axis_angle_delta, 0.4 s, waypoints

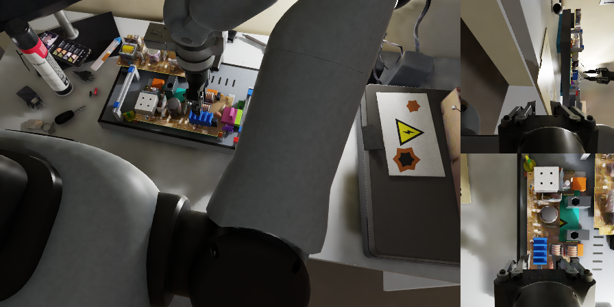R 381 -60 142, 0 4 -100, 100 -4 0, 39. L 38 339 9, 63 -74 -24, 15 -18 97, 26. Camera -36 -206 865, 39 7 -92, 17 -99 0

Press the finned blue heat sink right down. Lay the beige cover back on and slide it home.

right position: -0.2 0.0 -4.3; rotation: -0.71 0.31 -0.63 0.6; gripper: 3.8
left position: 2.7 -3.4 -0.3; rotation: -0.81 -0.59 -0.01 6.1; gripper: 2.6
